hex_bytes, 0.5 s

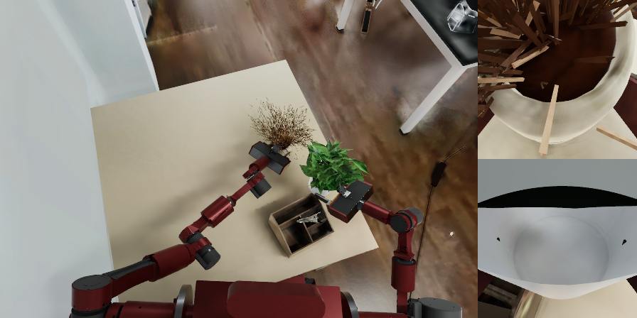R 327 1150 442, -61 51 61, 71 0 71, 88. L 178 1268 668, 49 59 64, 79 0 -61, 74. Camera 1321, 0 90 44, 100 0 0

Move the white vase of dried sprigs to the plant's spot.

8007F58048008008007BD794805856800800800A0F
